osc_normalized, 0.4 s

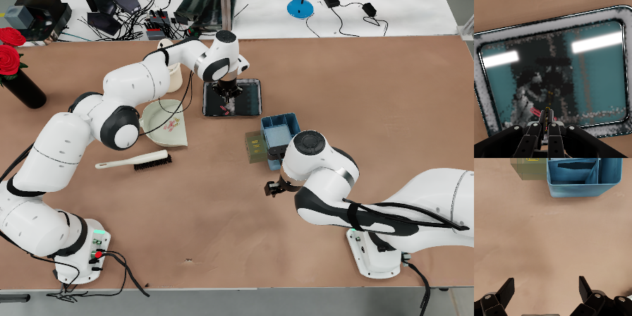R 113 -196 186, 0 -1 -100, 19 -98 1, 88. L 581 0 52, -2 1 -100, -18 -98 -1, 7. Camera -192 -29 1141, 41 -1 -91, -2 -100 0

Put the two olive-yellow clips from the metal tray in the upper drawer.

[0.000, 0.000, 0.000, 0.000, 0.000, 0.000, -1.00, -0.009, -0.002, 0.011, 0.000, 0.000, -0.006, 1.00]
